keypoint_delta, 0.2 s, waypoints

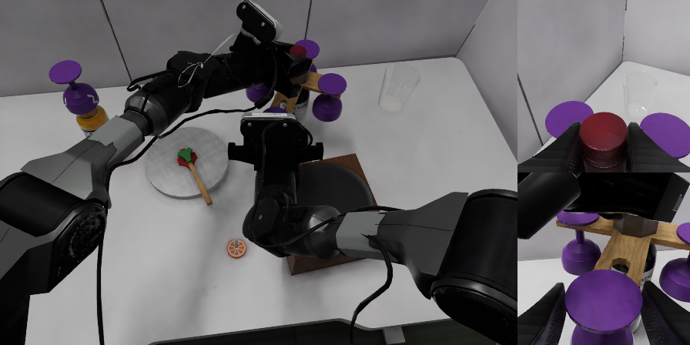R 27 516 404, 1 24 97, 100 -2 -1, 49. L 65 471 508, 75 35 56, 60 0 -80, 30. Camera 694, 0 86 51, 100 0 0

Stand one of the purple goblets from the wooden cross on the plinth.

R503497493512499501492501499 L500500500495500506505500493
